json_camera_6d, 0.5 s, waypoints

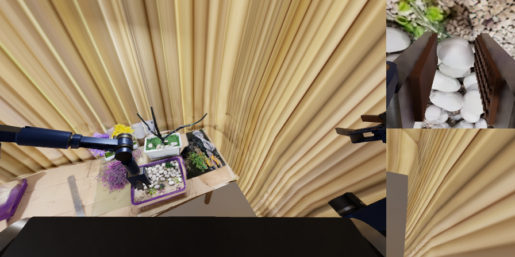R 506 -13 426, 0 -14 99, 88 -47 -7, 75. L -271 333 746, 0 71 71, -96 19 -18, 23. Base. Camera 844, 0 -71 -70
{"right": {"position": [0.506, -0.013, 0.426], "rotation": [-0.473, -0.873, -0.119, 0.881, -0.468, -0.067], "gripper": 0.075}, "left": {"position": [-0.271, 0.333, 0.746], "rotation": [0.265, 0.683, -0.681, -0.964, 0.190, -0.185], "gripper": 0.023}, "base": [0.000, 0.000, 0.000]}

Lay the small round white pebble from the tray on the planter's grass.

{"right": {"position": [0.507, -0.013, 0.426], "rotation": [-0.473, -0.873, -0.119, 0.881, -0.468, -0.067], "gripper": 0.075}, "left": {"position": [-0.283, 0.231, 0.753], "rotation": [-0.414, 0.750, -0.516, -0.895, -0.232, 0.381], "gripper": 0.017}, "base": [0.000, 0.000, 0.000]}
